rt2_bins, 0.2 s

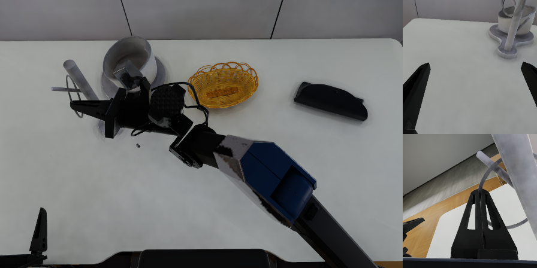R 319 241 185, 9 98 16, 87 0 -49, 4. L 120 341 125, 100 6 -1, 6 -100 5, 97. Camera 49 3 670, 40 1 -91, 2 -100 0

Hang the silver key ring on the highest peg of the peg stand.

0 128 128 128 128 128 128 255 128 128 128 128 128 128 0
